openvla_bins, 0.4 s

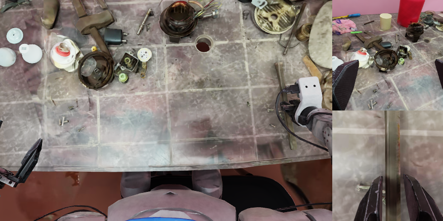R 341 -20 675, -4 -31 95, 99 -10 1, 21. L -273 45 439, 39 -84 38, 92 38 -10, 82. Camera 701, -1 -12 -99

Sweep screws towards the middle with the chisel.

142 131 136 128 130 135 0 128 128 128 128 128 128 255
